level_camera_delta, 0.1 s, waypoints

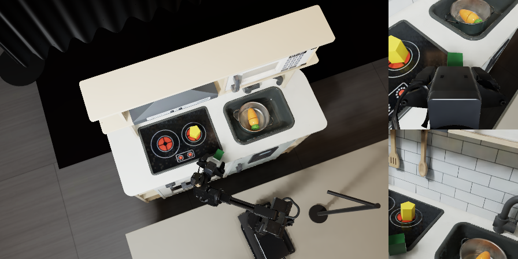R 67 1304 235, 36 64 68, 88 1 -47, 50. Camera 1425, 0 97 26, 100 0 0

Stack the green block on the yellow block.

R508515511500500500501
